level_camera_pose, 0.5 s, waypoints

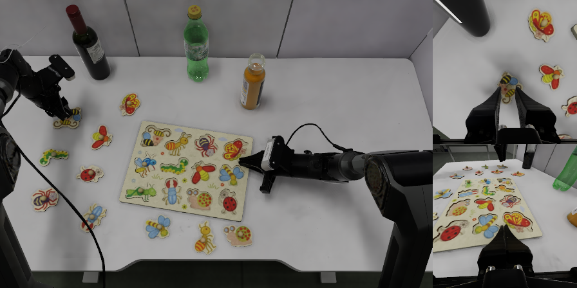R 80 830 350, -85 46 24, 28 0 96, 0. L -385 803 486, 15 98 14, 68 0 -73, 27. Camera 847, 1 90 43, 100 -1 0
R520707338415546524528500596000 L404701372515598514568500427027

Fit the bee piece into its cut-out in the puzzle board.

R521709337416549524528501596000 L404708371514598514568500427028
